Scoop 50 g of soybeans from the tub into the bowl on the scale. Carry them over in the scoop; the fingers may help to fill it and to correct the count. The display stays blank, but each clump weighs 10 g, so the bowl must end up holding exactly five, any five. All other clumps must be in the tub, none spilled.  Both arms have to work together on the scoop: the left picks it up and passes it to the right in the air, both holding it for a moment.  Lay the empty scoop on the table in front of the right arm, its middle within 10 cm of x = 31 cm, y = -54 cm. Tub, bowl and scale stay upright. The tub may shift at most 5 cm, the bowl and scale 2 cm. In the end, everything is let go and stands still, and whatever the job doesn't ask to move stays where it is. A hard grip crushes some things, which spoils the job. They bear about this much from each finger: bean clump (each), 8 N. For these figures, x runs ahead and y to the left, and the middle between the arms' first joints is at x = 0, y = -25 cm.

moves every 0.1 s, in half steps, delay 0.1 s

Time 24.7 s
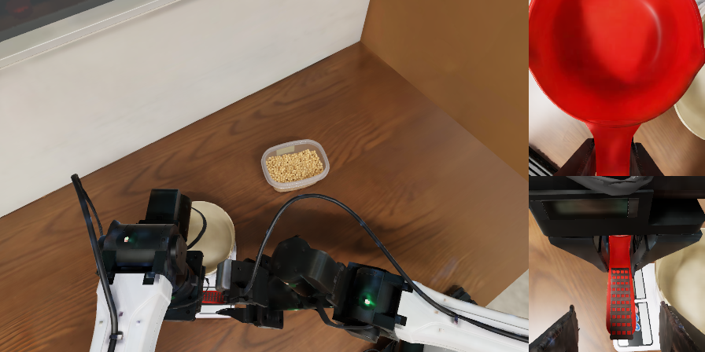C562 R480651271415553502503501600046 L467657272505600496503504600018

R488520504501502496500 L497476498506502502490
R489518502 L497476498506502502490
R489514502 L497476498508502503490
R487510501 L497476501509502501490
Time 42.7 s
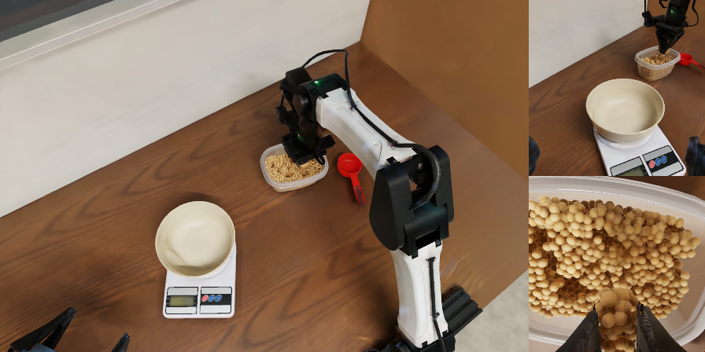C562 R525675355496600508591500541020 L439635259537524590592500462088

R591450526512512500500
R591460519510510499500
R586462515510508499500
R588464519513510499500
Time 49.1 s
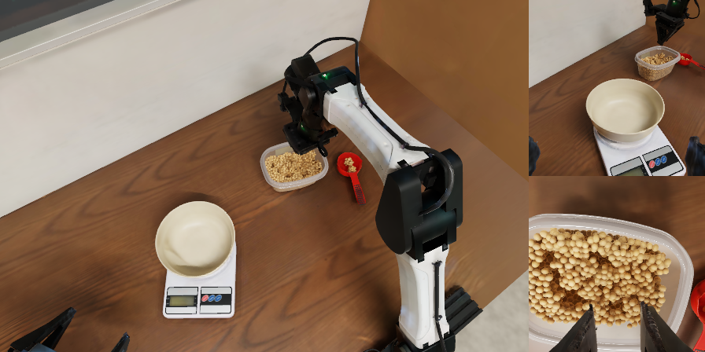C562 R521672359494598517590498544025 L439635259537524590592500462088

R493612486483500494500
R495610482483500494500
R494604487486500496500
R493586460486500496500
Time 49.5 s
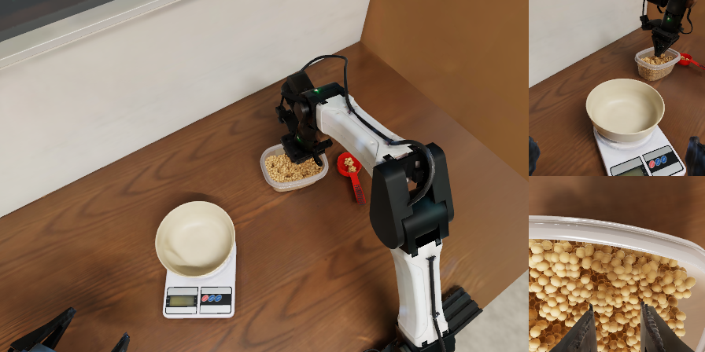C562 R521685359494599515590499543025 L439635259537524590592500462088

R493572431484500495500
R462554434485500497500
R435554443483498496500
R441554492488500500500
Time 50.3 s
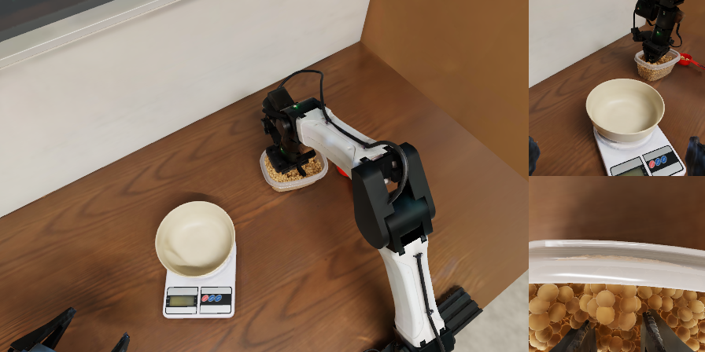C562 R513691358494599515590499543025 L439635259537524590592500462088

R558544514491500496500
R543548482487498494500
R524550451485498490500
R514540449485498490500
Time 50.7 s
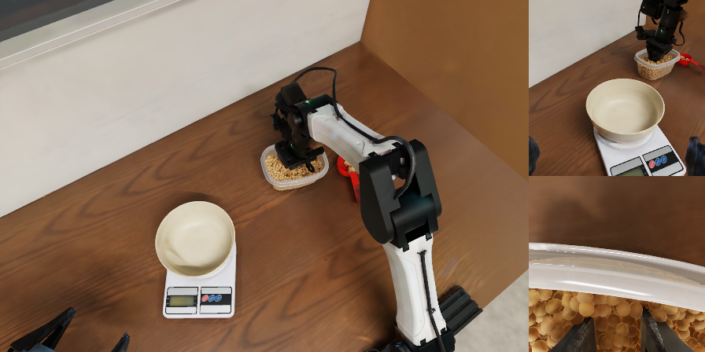C562 R518692360492599515590501543025 L439635259537524590592500462088

R513534454483498489500
R511530464485498490493
R509526468487498491493
R508526469487498491500
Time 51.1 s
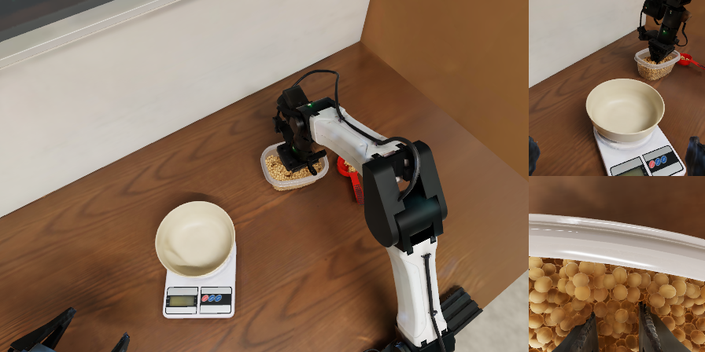C562 R519692358493599514591500542020 L439635259537524590592500462088

R506524473488498492500
R502500475490498493500
R500474478492498495500
R494434487497498498500
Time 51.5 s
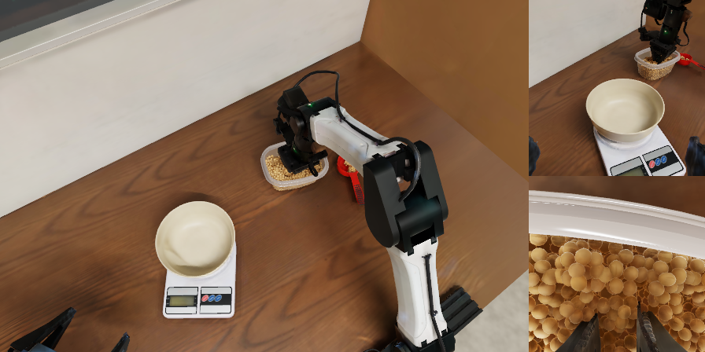C562 R521691355496599509591500542020 L439635259537524590592500462088

R483396503
R497374515511500505500
R511368527516504508500
R539406525513506506500
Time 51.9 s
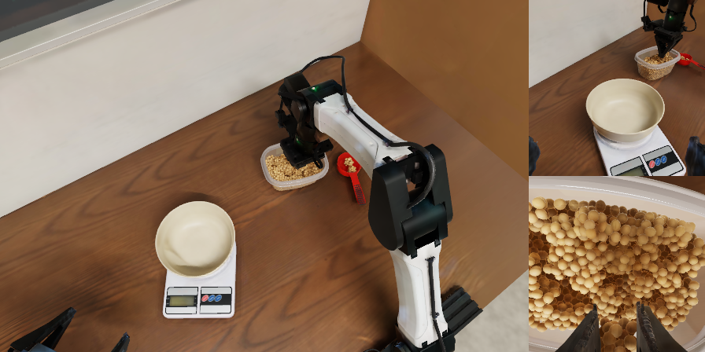C562 R521676354496599509591499542020 L439635259537524590592500462088

R565446528509508504500
R575478525504508501500
R577494517501506498500
R576500511501506498500
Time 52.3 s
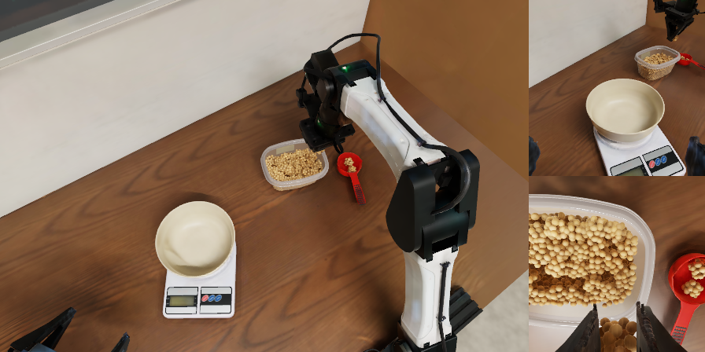C562 R532668358496599514593499536020 L439635259537524590592500462088

R574502510501504498500
R578502513501506498500
R576504511501504498500
R569506512501504498500
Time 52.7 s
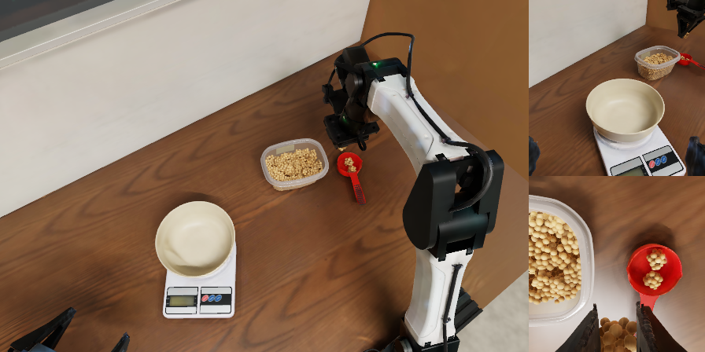C562 R547669361498599515596498529020 L439635259537524590592500462088

R546506506
R522518503
R507530500
R504536498
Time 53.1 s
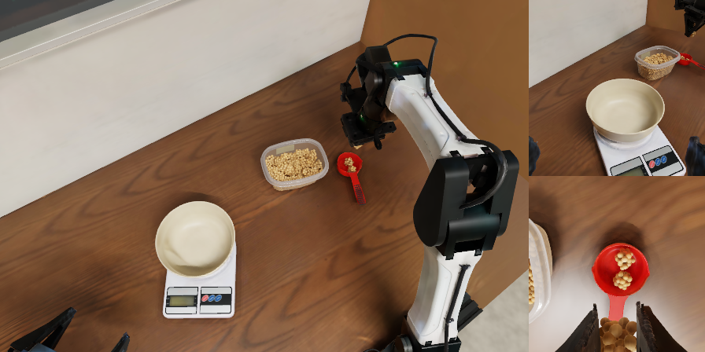C562 R554671362498599517596497527020 L439635259537524590592500462088

R505534496
R507528497
R505524496
R504522498497500501500
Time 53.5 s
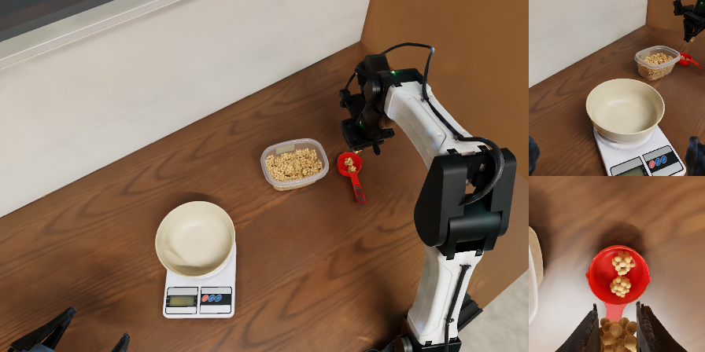C562 R555675362499599516596497528020 L439635259537524590592500462088

R501522498
R503524499
R502522497
R502518497
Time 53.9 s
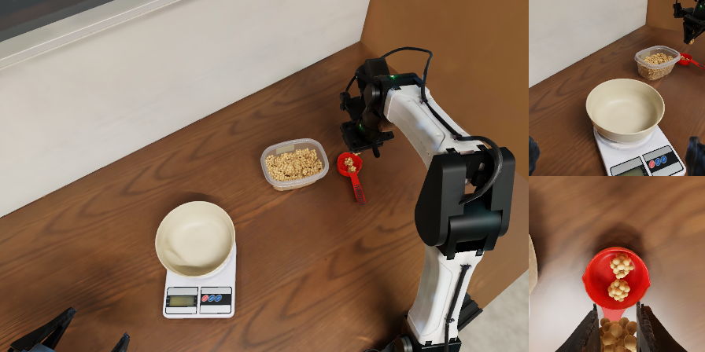C562 R555677362499599517596497527020 L439635259537524590592500462088

R499514497
R499512497
R499512497
R499512497
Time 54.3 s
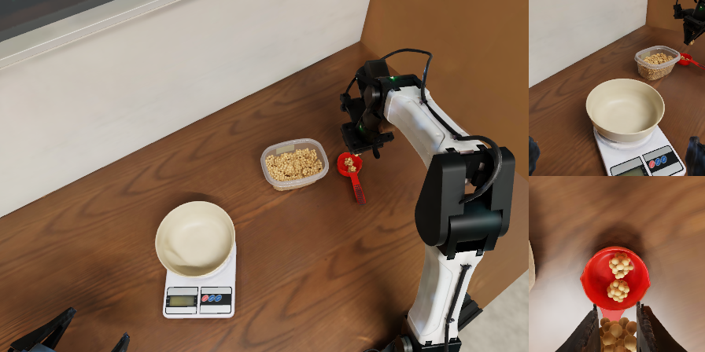C562 R555678362499599516596497527020 L439635259537524590592500462088

R500510500
R498510499
R500510500
R500510500
R498510499
R498510499
R498510499
R498510499
R500534500
R499558502
R499580497
R500594493491500499500
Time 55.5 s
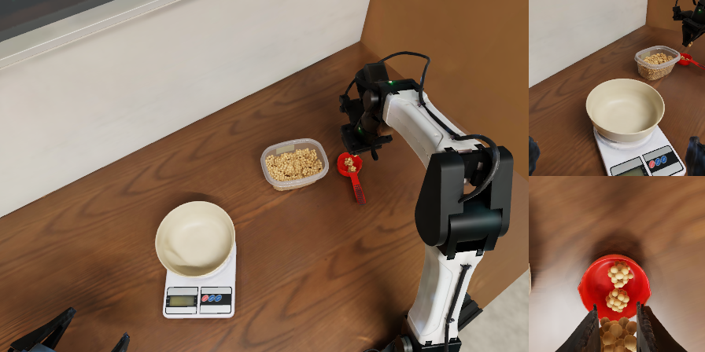C562 R555681364498598520596496527020 L439635259537524590592500462088

R500588488488500500500
R500578486488500500500
R500554488491500499506
R498538492493500500506
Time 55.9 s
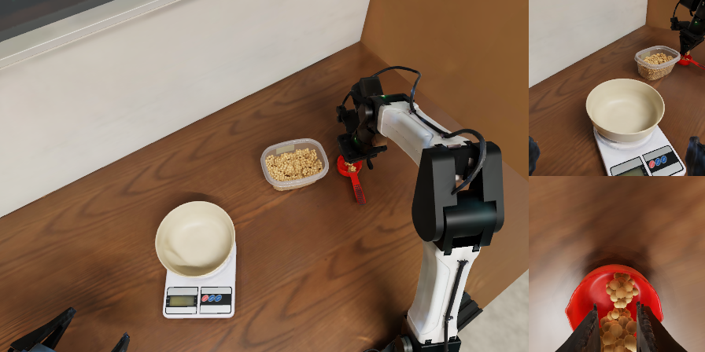C562 R555689363498598519596497527021 L439635259537524590592500462088

R499534490491500499500
R499532490491500499500
R499500490491500499500
R498468492491500499500
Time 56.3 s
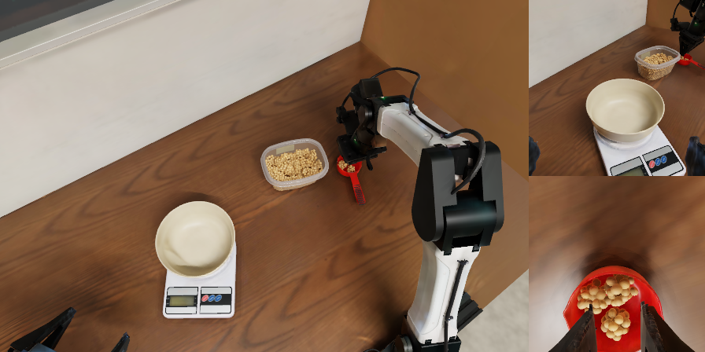C562 R555690363498598518596497527025 L439635259537524590592500462088

R497422501
R494378520
R460376521511494502500
R428386515512490503500
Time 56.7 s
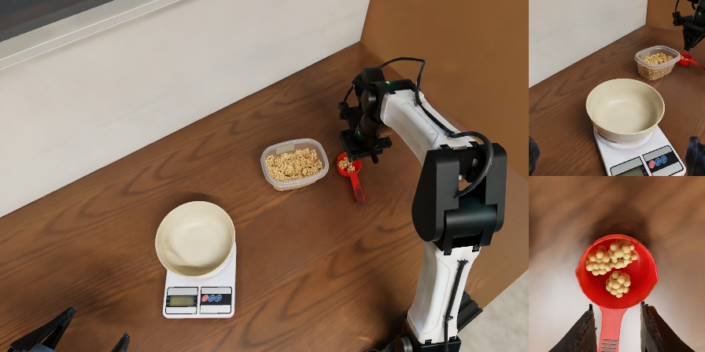C562 R556678360499599511596498527025 L439635259537524590592500462088

R406426505508488503500
R393460499505488503500
R401484495502490504500
R435496498
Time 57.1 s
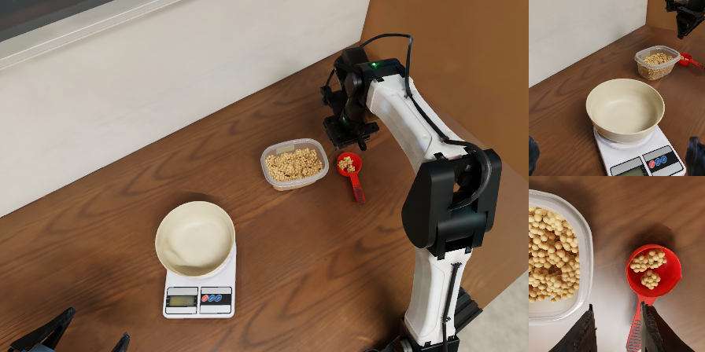C562 R540669360497599514593498536025 L439635259537524590592500462088

R435506498499496502500
R424514496496494502500
R413522494494492501500
R417550491493492500500
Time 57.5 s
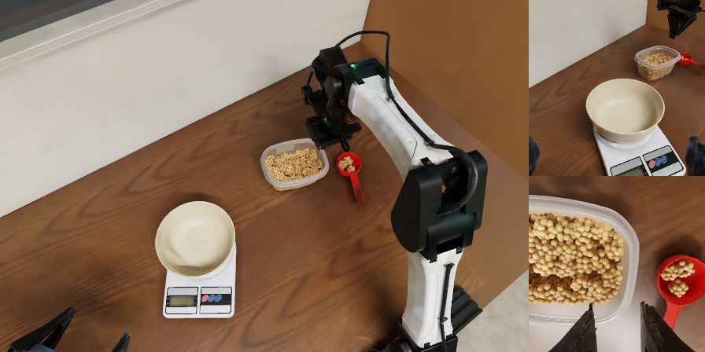C562 R530668359495599515592498540025 L439635259537524590592500462088

R431572493491494499500
R452574497493498500500
R474594492488500497500
R488608490486502496500
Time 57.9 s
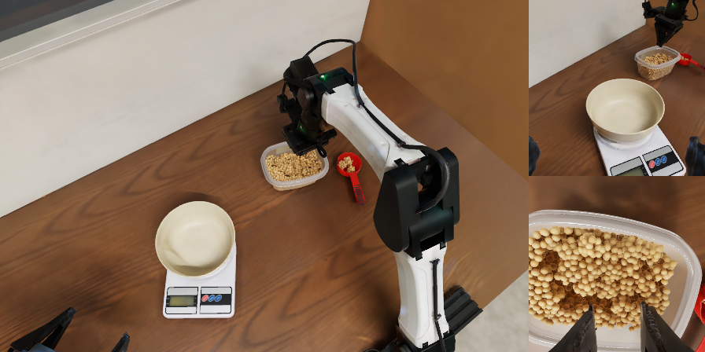C562 R521675359494599516590499544025 L439635259537524590592500462088

R493602488486502496500
R497602483486500496500
R494596487488500497500
R493580460488500497500
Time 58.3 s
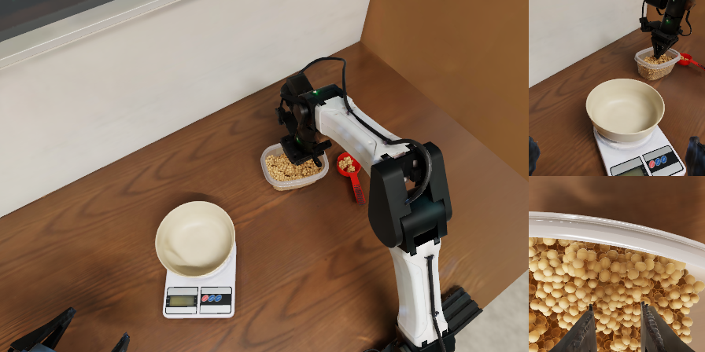C562 R521686359494599514590499543025 L439635259537524590592500462088

R492566432486500496500
R465552432484500495500
R438552445483500496500
R444550494491502499500
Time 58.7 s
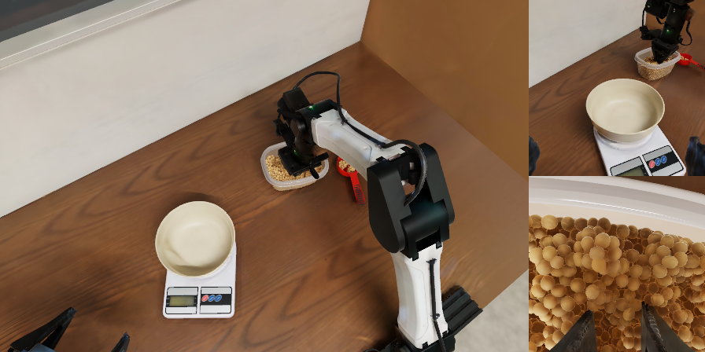C562 R517691353495599513590499544025 L439635259537524590592500462088

R462548537496502502500
R478548538
R512546525493500500500
R548548515489500498500
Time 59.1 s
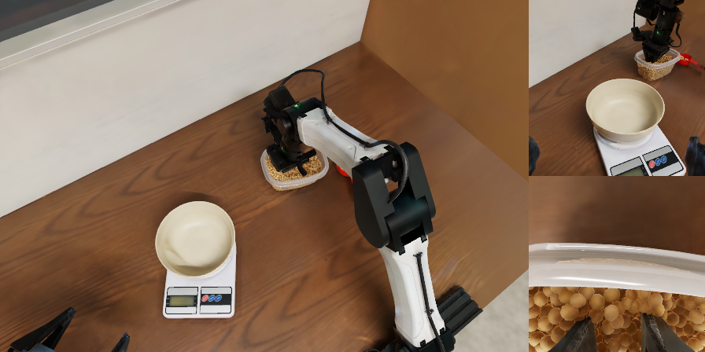C562 R513692359494599515590499543025 L439635259537524590592500462088

R557548516491500496500
R549552487488500492500
R531554453486500488500
R522546452485500486500
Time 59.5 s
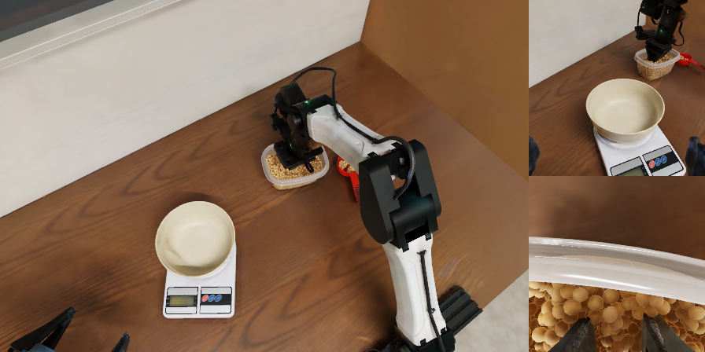C562 R517692360490598516590502543025 L439635259537524590592500462088

R521538457483500486500
R520536463483500486493
R516532465484500487493
R515530467486500488495
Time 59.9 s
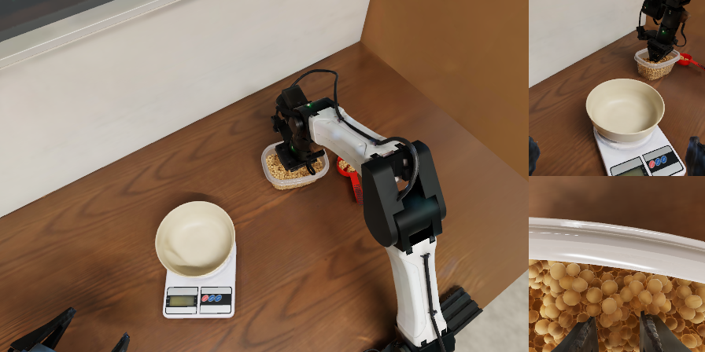C562 R518692359491599514590501543020 L439635259537524590592500462088

R514530471488500490500
R511504472488500490500
R511478472489500491500
R505438477493500493500
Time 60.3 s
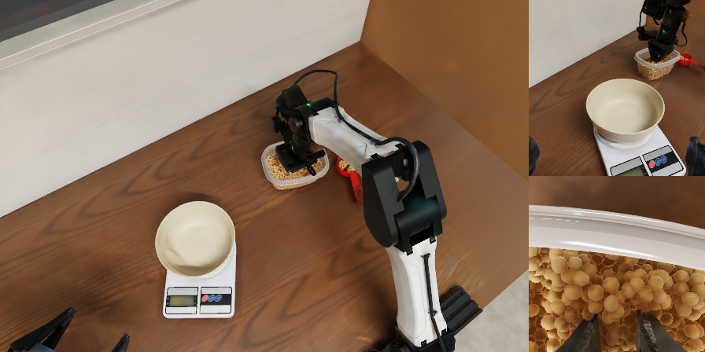C562 R519691355494599510590501543020 L439635259537524590592500462088

R493400500504500498500
R500372514511502502500
R513360528517504506500
R540394531516506505500
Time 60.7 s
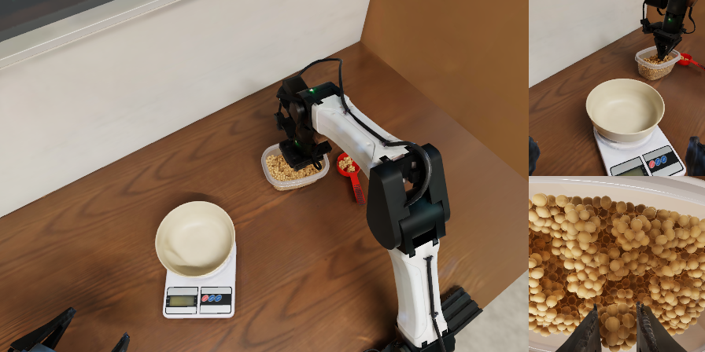C562 R521680353497600507590500543020 L439635259537524590592500462088

R567434532512510503500
R576468526507510500500
R579484518504508498500
R578488513504506498500
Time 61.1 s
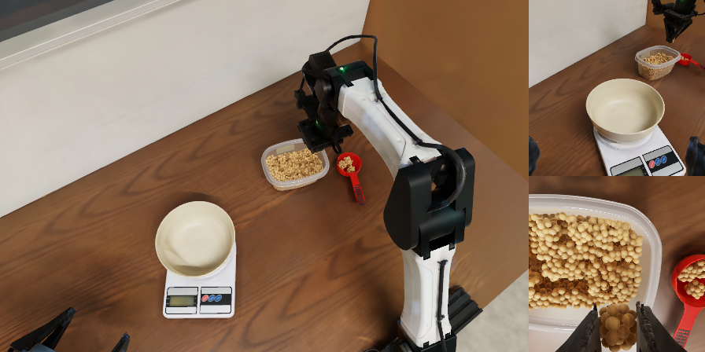C562 R532670358496599512593499536020 L439635259537524590592500462088

R578490513504504498500
R581494515504506498500
R579496514504506498500
R572498511504504498500
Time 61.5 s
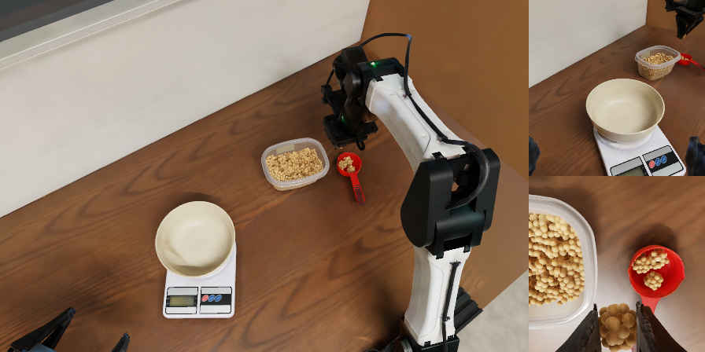C562 R547670361497599514596498529020 L439635259537524590592500462088

R548496507
R525510502
R509522501501496498500
R507528497
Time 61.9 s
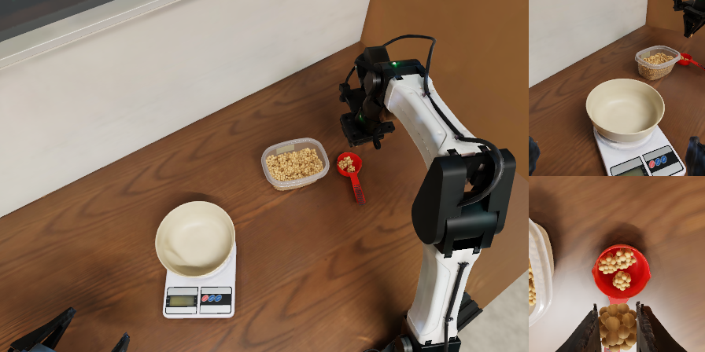C562 R553672363498599515596497528020 L439635259537524590592500462088

R507526497
R508524498
R506522499
R506520499500500500500
